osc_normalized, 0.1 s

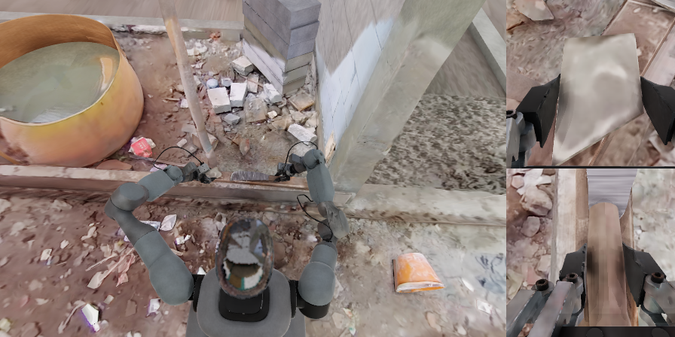R 633 -112 344, 2 59 -81, 100 -3 1, 28. L 640 241 353, 47 -52 -72, -84 -52 -17, 62. Camera -84 -22 1681, 50 2 -86, 6 -100 1

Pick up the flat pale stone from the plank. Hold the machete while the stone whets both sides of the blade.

[0.001, 0.000, 0.003, 0.000, 0.000, 0.000, 1.00, 0.002, 0.000, -0.002, 0.000, 0.000, 0.000, 0.52]
